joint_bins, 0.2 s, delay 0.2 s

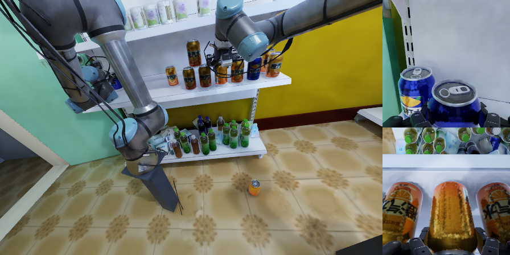R joints 144 -63 79 -146 -114 27, 456 175 810, 66 23 -71, -32 95 0, 67. L joints -13 -95 -134 23 50 -163, 415 926 806, 79 53 -33, 56 -83 0, 67. Camera -261 41 997, 70 37 -61, 34 -92 -17

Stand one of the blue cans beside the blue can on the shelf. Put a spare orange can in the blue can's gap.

128 129 128 128 128 128 77 127 127 128 129 128 128 76
